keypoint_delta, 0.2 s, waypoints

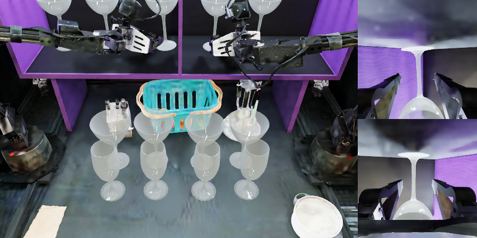R 132 439 875, -34 27 90, -94 1 -35, 51. L -79 444 892, 61 27 74, -77 -1 64, 51. Camera 745, 0 66 75, 100 -1 0

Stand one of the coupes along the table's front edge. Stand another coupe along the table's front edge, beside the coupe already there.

R500500502504499502495499500 L501500501497500503504500498
